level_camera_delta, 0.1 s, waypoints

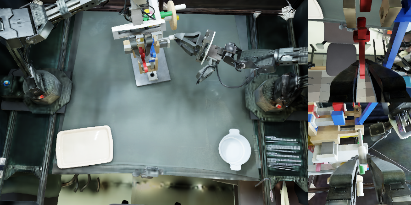R 72 686 411, -94 0 33, 1 -100 1, 12. L -37 654 317, 13 74 -66, 98 2 21, 8. Camera 972, -1 96 27, 100 1 0

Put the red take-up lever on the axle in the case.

R500500500500500500488 L501497502499500499492
